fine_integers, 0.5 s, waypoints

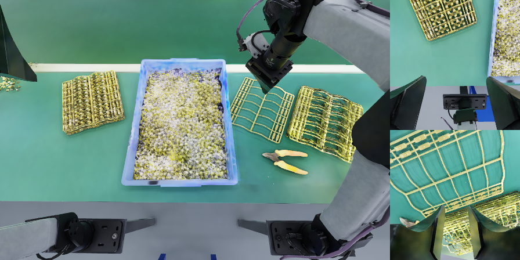R 421 -225 112, 20 3 -98, 68 -72 12, 34. L 274 337 322, 52 -1 -85, -1 -100 0, 85. Camera 56 0 553, 43 1 -90, 1 -100 -1
42056,-22521,11152,28529,11519,3099,3351,27417,33719,32244,30226,-230,8490,8518

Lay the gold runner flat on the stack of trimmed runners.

41080,-25330,6952,26790,15341,1268,2820,28013,34124,31444,30370,-29,7889,8558
